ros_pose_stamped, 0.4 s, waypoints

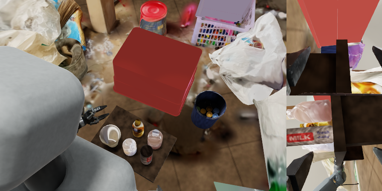R 163 -185 127, 69 73 -1, -1 -1 -100, 90. L 391 196 126, 80 -60 -1, 1 0 100, 90. Camera -6 -197 1253, 43 21 -88, 44 -90 0
right_pose: {position: {x: 0.1635, y: -0.1853, z: 0.1265}, orientation: {x: -0.660, y: 0.263, z: -0.259, w: 0.654}}
right_gripper: {position: 0.0897}
left_pose: {position: {x: 0.3905, y: 0.1964, z: 0.1260}, orientation: {x: 0.634, y: 0.319, z: 0.313, w: 0.631}}
left_gripper: {position: 0.0901}

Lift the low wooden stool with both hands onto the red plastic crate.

right_pose: {position: {x: 0.1807, y: -0.1636, z: 0.1294}, orientation: {x: -0.660, y: 0.258, z: -0.259, w: 0.657}}
right_gripper: {position: 0.0586}
left_pose: {position: {x: 0.4009, y: 0.1724, z: 0.1299}, orientation: {x: 0.633, y: 0.317, z: 0.315, w: 0.632}}
left_gripper: {position: 0.0591}
